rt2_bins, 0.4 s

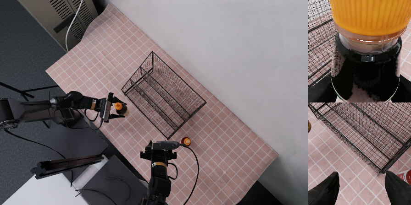R 218 -129 237, 45 43 -78, 69 -72 0, 56. L 214 105 157, 54 -70 -46, -79 -61 0, 55. Camera 195 -129 1066, 16 16 -97, 70 -71 0

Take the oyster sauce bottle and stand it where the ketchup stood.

0 140 104 115 131 126 93 111 131 165 125 129 127 174 150
